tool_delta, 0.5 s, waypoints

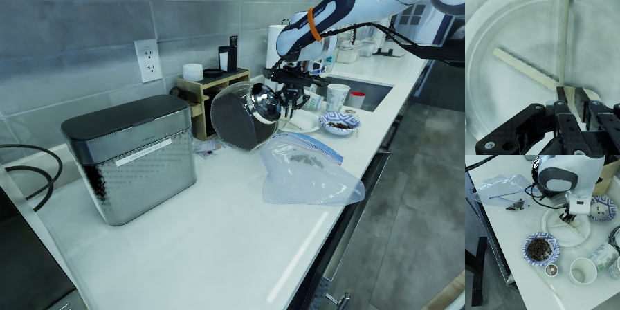R 227 362 844, -1 100 0, -89 0 46, 17. Camera 400, 0 55 83, 100 0 0

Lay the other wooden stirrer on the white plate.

R487476441501498500507
